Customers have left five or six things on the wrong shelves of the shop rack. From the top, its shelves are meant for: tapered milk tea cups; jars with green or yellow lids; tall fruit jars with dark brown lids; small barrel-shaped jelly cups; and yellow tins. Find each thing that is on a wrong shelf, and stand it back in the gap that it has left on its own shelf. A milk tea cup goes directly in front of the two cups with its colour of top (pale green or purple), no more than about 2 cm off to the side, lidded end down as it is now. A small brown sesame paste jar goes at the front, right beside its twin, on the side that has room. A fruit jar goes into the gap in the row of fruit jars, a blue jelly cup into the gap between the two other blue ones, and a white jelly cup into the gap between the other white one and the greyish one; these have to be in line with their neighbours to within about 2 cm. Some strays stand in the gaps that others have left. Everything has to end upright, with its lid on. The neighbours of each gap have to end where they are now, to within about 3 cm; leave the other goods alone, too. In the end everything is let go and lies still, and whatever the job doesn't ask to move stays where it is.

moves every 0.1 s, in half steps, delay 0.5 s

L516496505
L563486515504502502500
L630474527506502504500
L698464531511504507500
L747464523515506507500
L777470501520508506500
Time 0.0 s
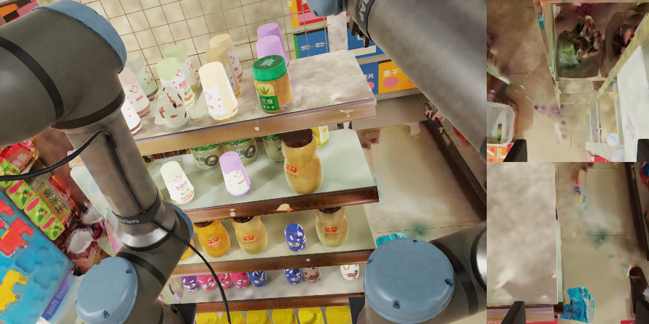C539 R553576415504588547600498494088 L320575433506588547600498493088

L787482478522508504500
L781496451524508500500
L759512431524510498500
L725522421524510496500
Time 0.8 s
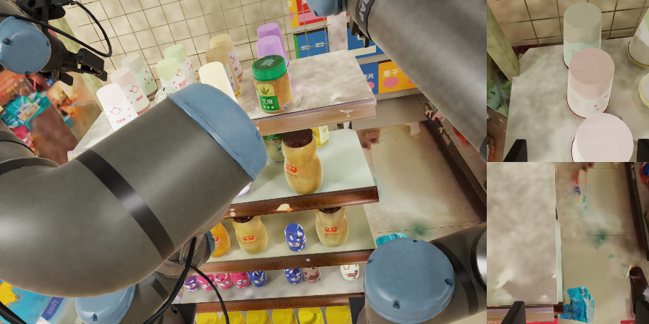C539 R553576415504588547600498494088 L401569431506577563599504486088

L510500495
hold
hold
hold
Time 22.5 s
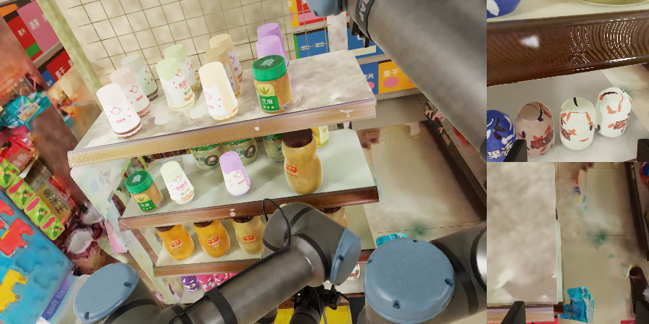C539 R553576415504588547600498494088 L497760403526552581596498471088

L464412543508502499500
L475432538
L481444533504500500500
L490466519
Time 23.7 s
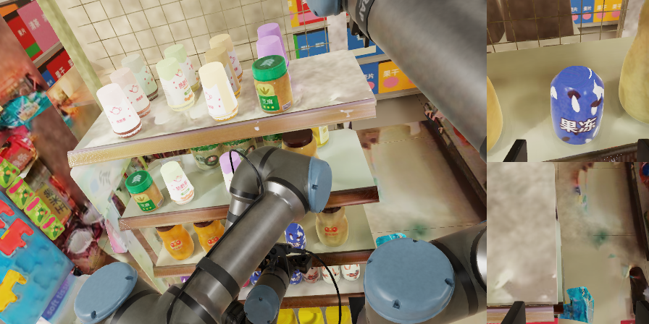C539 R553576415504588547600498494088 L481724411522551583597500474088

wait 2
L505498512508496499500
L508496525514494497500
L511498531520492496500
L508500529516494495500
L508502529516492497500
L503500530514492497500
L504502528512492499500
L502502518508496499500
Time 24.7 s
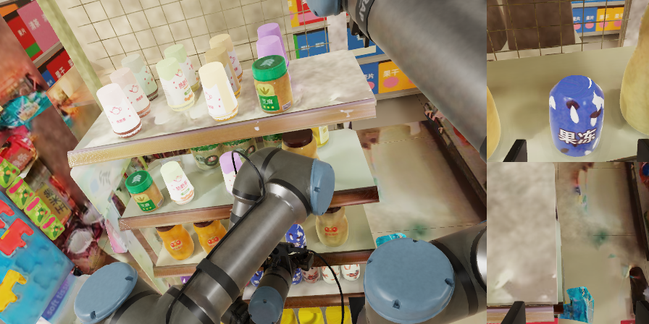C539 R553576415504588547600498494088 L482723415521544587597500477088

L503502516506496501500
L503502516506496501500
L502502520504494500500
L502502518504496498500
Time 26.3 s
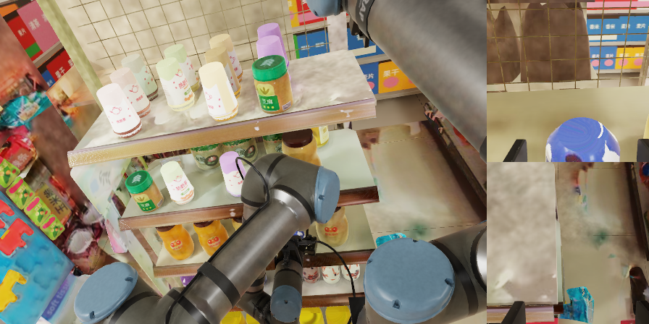C539 R553576415504588547600498494088 L485723429512528595599500488088

L500502500500500500460
L498502498500500500460
L500502500500500500460
hold
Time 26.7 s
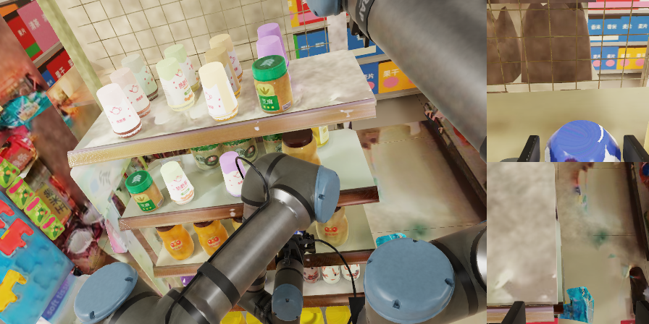C539 R553576415504588547600498494088 L485723429511528595599500489065

hold
hold
hold
L498496498
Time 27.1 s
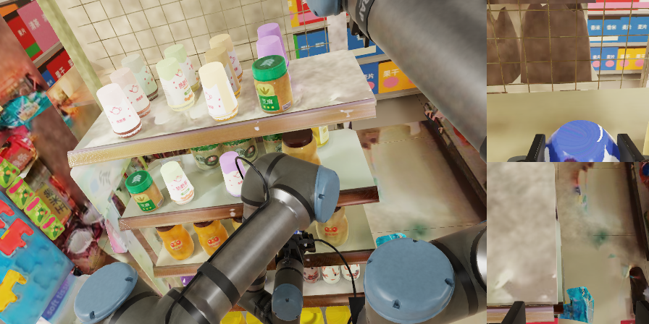C539 R553576415504588547600498494088 L485723429511527595599500488061

L498492498
L498482498
L502474502
L502480502
L502490502
hold
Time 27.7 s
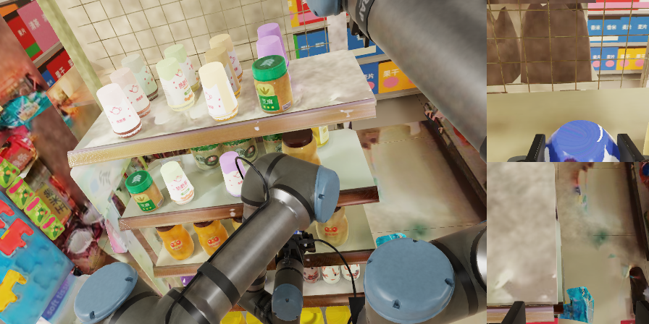C539 R553576415504588547600498494088 L485723429511528595599500488061

hold
L518490477500510504490
L563468417501538514490
L610438337504570524490
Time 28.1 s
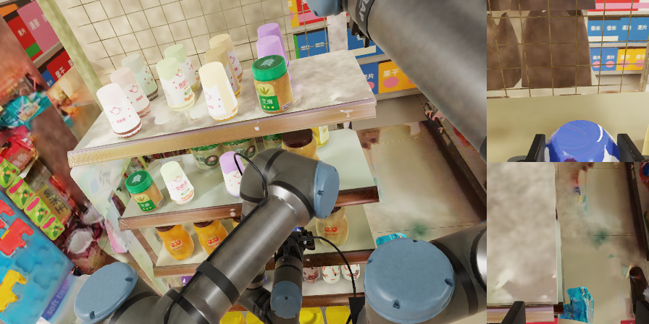C539 R553576415504588547600498494088 L485720429511528595599500488061

L629414282510590529490
L611410277514588527490
L572430333512564519490
L531464416507532509490
L508490481502508502490
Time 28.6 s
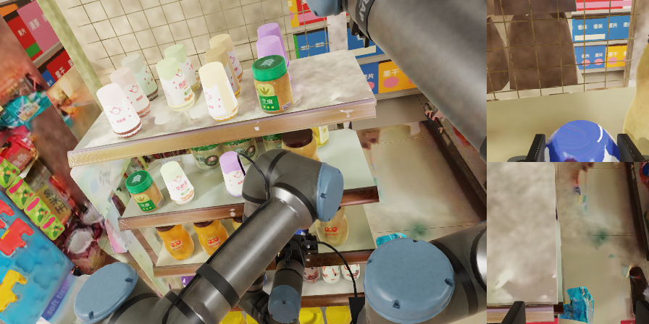C539 R553576415504588547600498494088 L492716421522528593597505475061

hold
hold
hold
hold
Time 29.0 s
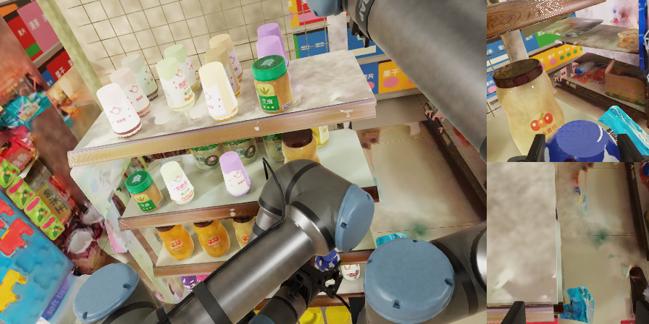C539 R553576415504588547600498494088 L509702385560529575572522434061

L500508502
L501536510500498496490
L500578522501494492490
L495618530501492488490
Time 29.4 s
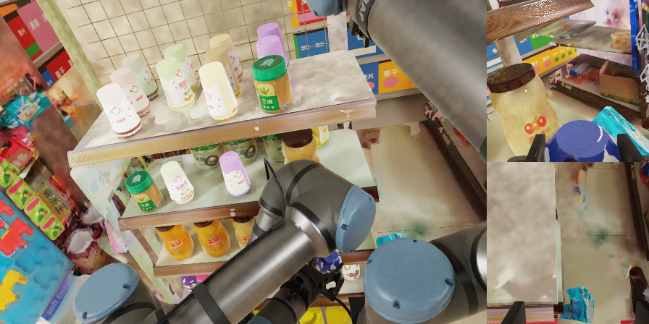C539 R553576415504588547600498494088 L510702385560529575572522434061

L485644531501490488490
L474660526501490486490
L464666519499490486490
L453662510501490484490
L450648502501490486490
L448626494501490488490
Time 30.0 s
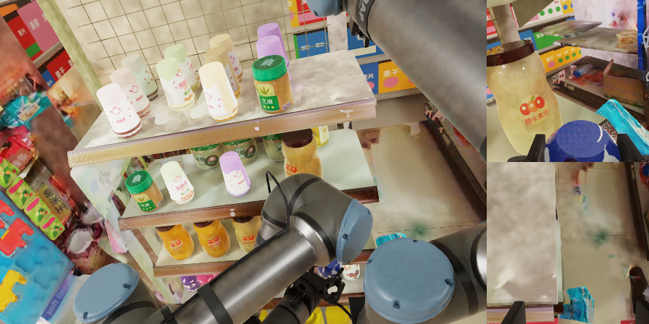C539 R553576415504588547600498494088 L509717389559525577575519436061

L456596492501492490490
L468560493501496494490
L484528497
L494508498
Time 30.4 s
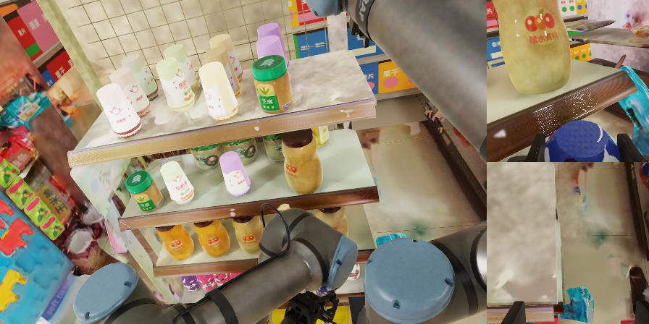C539 R553576415504588547600498494088 L502749393555518581581511442061

hold
hold
hold
hold
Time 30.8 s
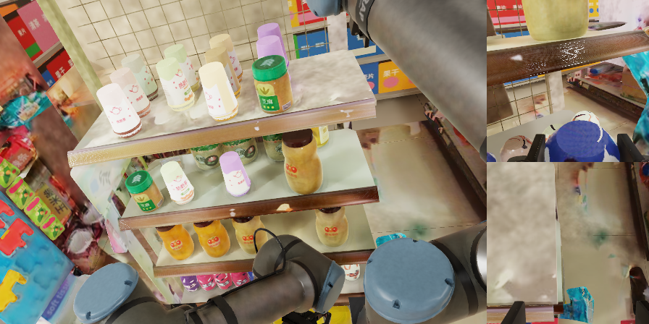C539 R553576415504588547600498494088 L496761392553516583583508445061

hold
L482512523498490500490
L429544578496468496490
L358580637495440494490
L304602660495422490490
L296596633495424492490
L344570585497444492490
L421534535498474498490
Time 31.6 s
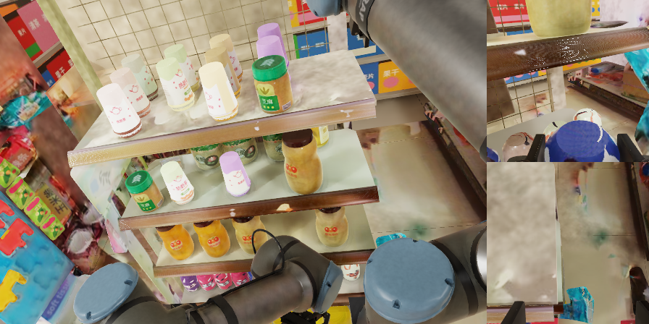C539 R553576415504588547600498494088 L494763394551516585585507448061

L481508508500494498490
hold
hold
hold
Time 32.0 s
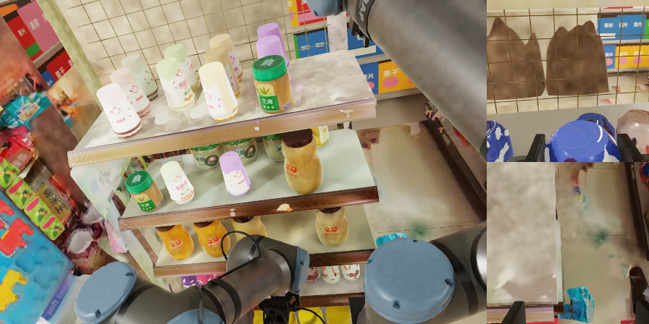C539 R553576415504588547600498494088 L459780420507517598600501492061

hold
L499504512496500502490
L500508522492500501490
L500508524492500501490
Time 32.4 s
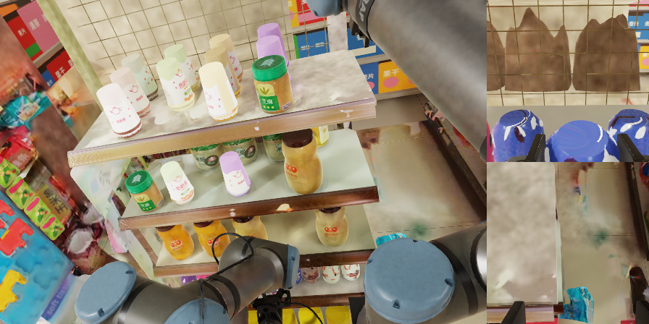C539 R553576415504588547600498494088 L456781421505517598600500495061

L502508524492500499490
L500510524492500499490
L500512524492500499490
L500510522494500501490
L502510520
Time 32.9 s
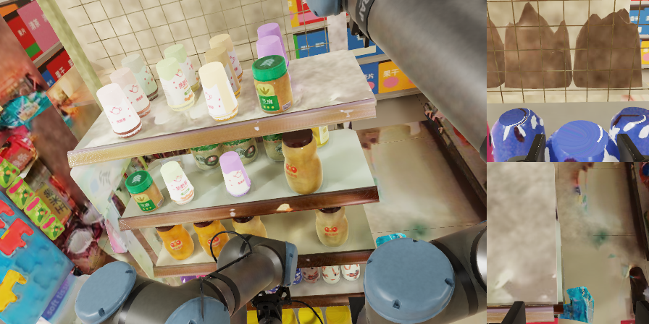C539 R553576415504588547600498494088 L456782423505520598600500495061

L502510520496500502490
L503508516
L501506514
L503504516
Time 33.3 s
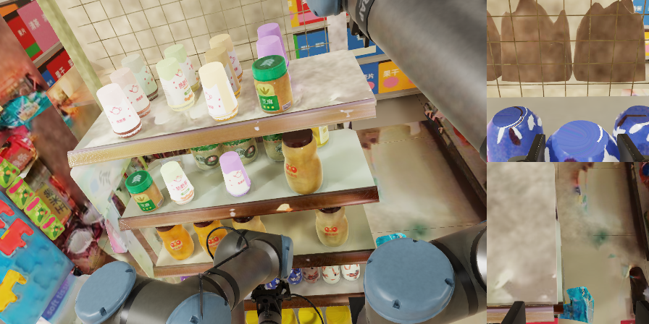C539 R553576415504588547600498494088 L456785427505525597600500495061

L500504518
L501502516
L501502514
L503502510
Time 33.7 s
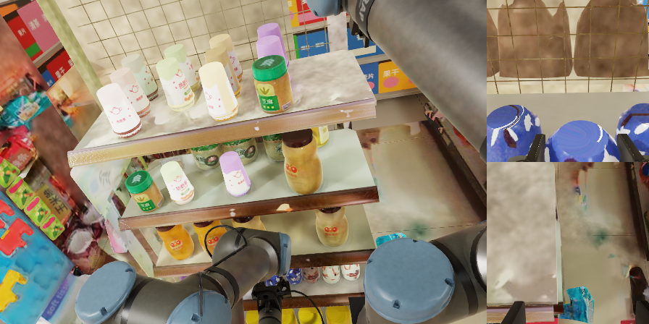C539 R553576415504588547600498494088 L456786430505527596600500495061

L503502510
L501500510
L501500510
L501500510
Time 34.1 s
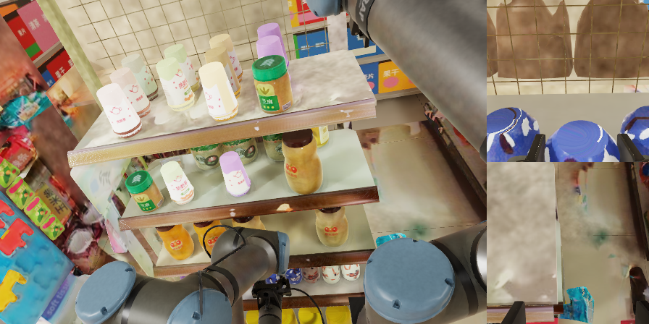C539 R553576415504588547600498494088 L456787432505527596600500495061

L501500510
L501498510
L501498510
L501498508
